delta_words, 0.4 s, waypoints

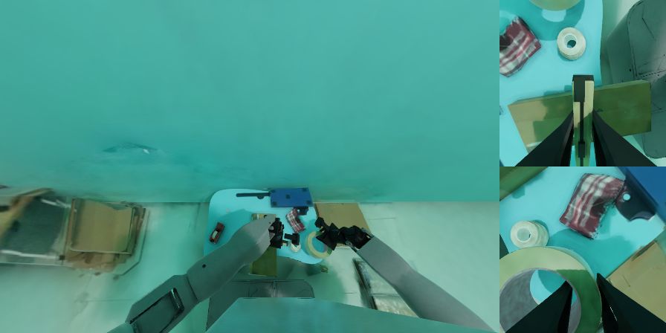R 359 860 207, -33 91 26, 64 1 77, 31. L 132 826 176, 22 97 -6, -26 0 -97, 22. Base. Camera 932, 0 80 60, 100 0 0

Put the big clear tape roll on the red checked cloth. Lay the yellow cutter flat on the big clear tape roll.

R right 5 down 6 near 1 tipaway 0 close 31 L away 1 close 22 B500500500
